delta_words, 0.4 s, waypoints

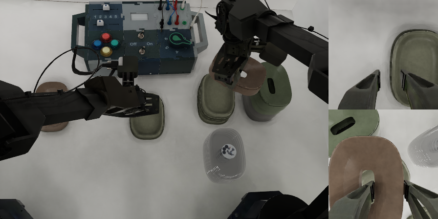R 225 608 353, 27 94 -24, -47 -9 -88, 38. L -37 713 308, -4 95 32, 100 3 5, 26. Camera 767, 8 92 40, 100 -8 0

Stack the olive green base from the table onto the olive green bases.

R right 67 up 2 away 15 cw 40 close 11 L right 4 up 2 away 2 tipright 1 close 1
